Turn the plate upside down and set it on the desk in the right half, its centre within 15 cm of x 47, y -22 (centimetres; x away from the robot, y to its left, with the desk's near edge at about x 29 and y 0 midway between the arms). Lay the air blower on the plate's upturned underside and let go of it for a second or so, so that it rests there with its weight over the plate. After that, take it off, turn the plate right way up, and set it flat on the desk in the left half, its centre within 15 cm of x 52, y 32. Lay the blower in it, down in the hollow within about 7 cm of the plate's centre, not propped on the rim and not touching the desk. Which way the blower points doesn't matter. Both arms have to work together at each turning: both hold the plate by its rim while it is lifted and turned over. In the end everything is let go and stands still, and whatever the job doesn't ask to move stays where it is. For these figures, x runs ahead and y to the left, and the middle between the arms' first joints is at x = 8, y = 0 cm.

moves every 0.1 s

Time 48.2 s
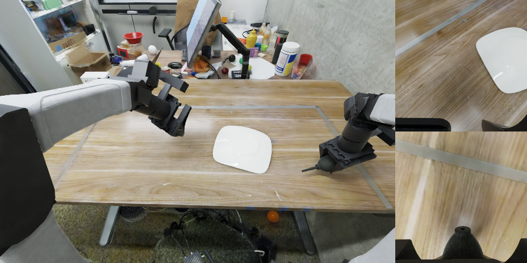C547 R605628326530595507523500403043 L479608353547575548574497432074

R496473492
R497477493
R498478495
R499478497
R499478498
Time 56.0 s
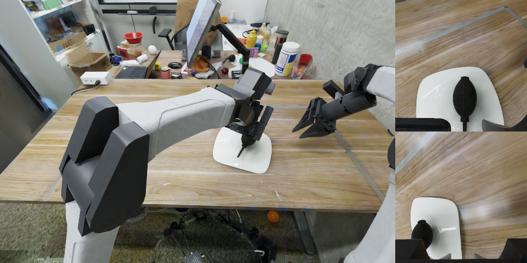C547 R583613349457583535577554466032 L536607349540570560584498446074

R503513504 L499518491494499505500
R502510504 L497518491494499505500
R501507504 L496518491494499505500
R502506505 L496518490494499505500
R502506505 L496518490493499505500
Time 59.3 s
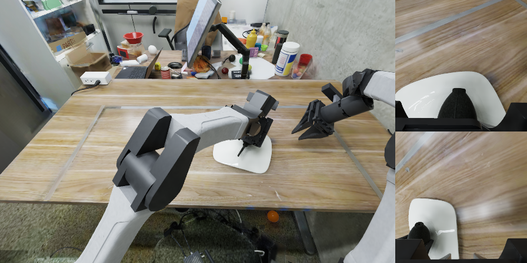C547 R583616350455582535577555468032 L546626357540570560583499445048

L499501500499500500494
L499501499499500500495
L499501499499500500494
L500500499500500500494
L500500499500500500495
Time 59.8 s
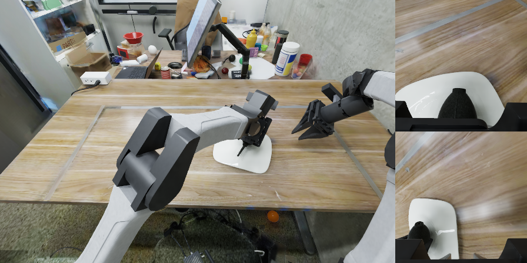C547 R583616350455582535577555468032 L546626357540570560583499445043

L499500499500500500494
L499500499500500500495
L499500499500500500495
L500500499500500500507
hold
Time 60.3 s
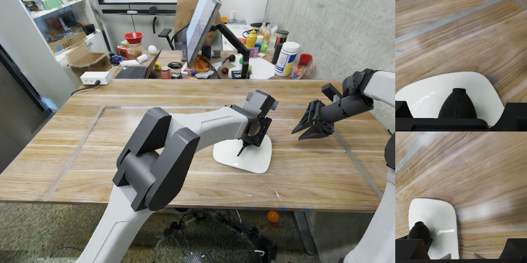C547 R583616350455582535577555468032 L546626357540570560583499445042

L500495499
L499490499
L500477499
L500464499
L499458499
L498460497
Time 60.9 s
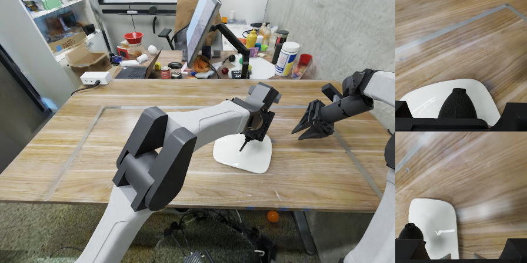C547 R583616350455582535577555468032 L548620359541568561583498445042

L494474494498500502500
L492483492497500503500
L493486492497500503500
L494486494
L495485495
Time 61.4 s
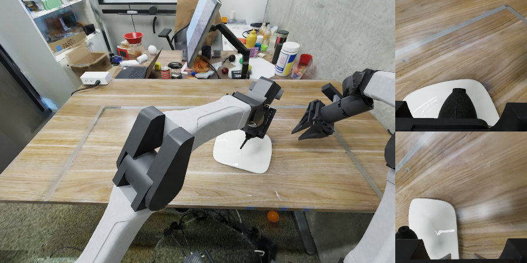C547 R583616350455582535577555468032 L547617358540569560583499445042

L496487495
L496489496
L497489497
L499489499
L500489500
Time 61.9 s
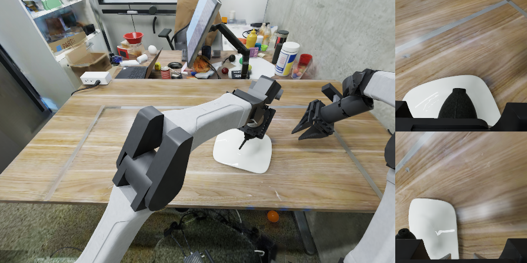C547 R583616350455582535577555468032 L546617356539572558583500445042

L501489501502500498500
L502490501502500498500
L502494501
L502500501
L501503501
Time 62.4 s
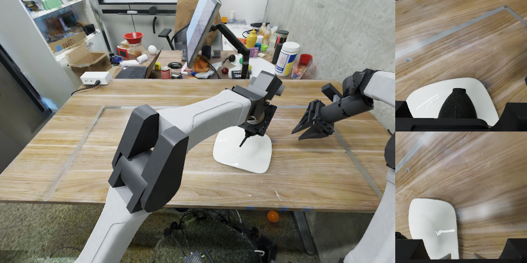C547 R583616350455582535577555468032 L546613357540570559583499445042

L501504501
L501504501
L501504501
L501503501
L501503501
L501503501
L501503501
L501503501
L493503501500498500500
L484503502
L469502502500495500500
L458495505500493500500
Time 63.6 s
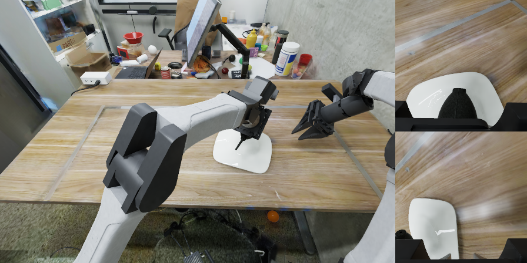C547 R583616350455582535577555468032 L540618356537572558585500447042

L457486508502492498500
R499501500 L459481510504492497500
L459483508504492497500
L459489506503493498500
L470493504502495498500
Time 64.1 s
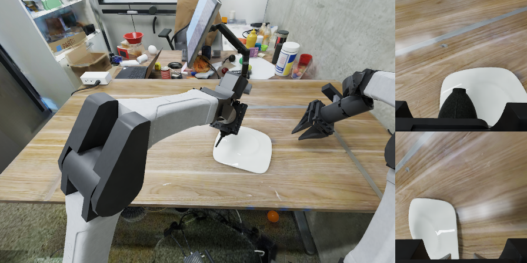C547 R583616350455582535577555468032 L524614358532571563589499455042

R497502500501499503500 L468495504501494499500
R495504500502498506500 L466495504501494499500
R493505500503497509500 L459495503501493499500
R495507499502497508500 L467494503501495499500
R493509499503496510500 L466494504502495499500
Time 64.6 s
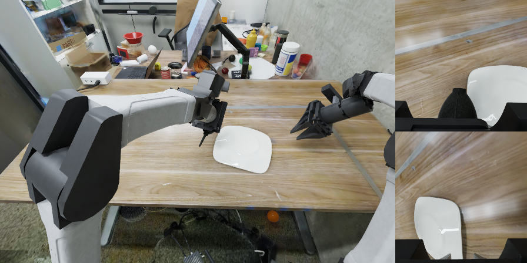C547 R582616350450579535573561470032 L508614361525571566594499465042

R491511499503495513500 L466495503502495499500
R489512499504494515500 L460497501501495500500
R491511499504495513500 L468497502501496500500
R490509498504495513500 L467496503501496500500
R489507499505494514500 L466497502501496500500
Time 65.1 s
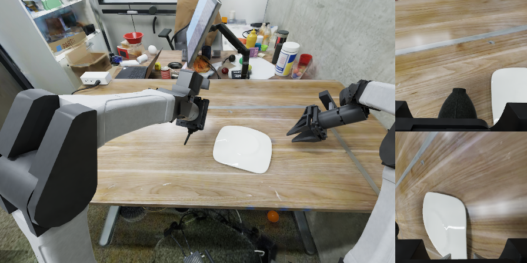C547 R579619350437569535565572475032 L494614362520570568596499473042

R488509499506494516500 L460499501500495500500
R491508498505495513500 L467499501500496500500
R491506498505495513500 L466499502501495500500
R490504498505495514500 L466500501501496500500
R488506498505495516500 L460500500501495500500
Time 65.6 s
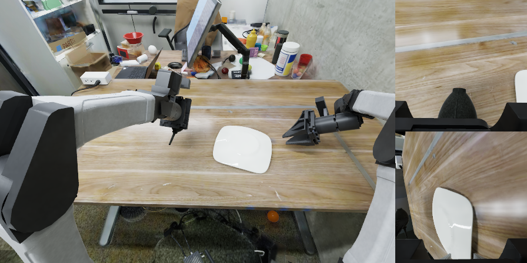C547 R575623350424556533553583482032 L479614363514570570598499481042

R491504498504496513500 L468499501501496500500
R494500499504497511500 L467499502501496500500
R496496501505497509500 L467500502501496500500
R496496502505497509500 L461501501500495500500
R497498501504498507500 L468501499500496500500
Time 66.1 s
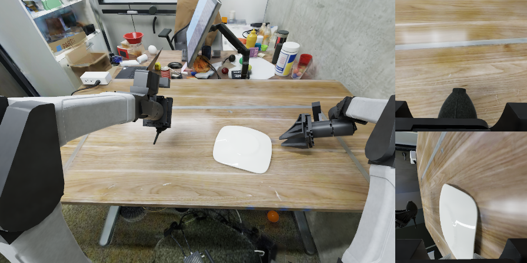C547 R573625351417546532544589486032 L463615365508570571599499490042

R498499499502498505500 L466501500500496500500
R499498499502499503500 L467501500500497500500
R500497500502499502500 L462502501500496500500
R500498500 L469502500500496500500
R500498500 L468504499500496501500
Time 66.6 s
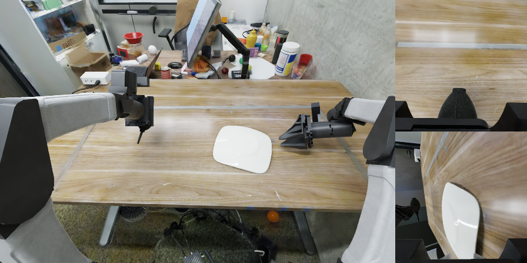C547 R572624350415543531541590488032 L448615366502570572600498499042

L467505499500496500500
L461506500500496500500
L469506500500497500500
L467508500499496501500
L468511500498496500500
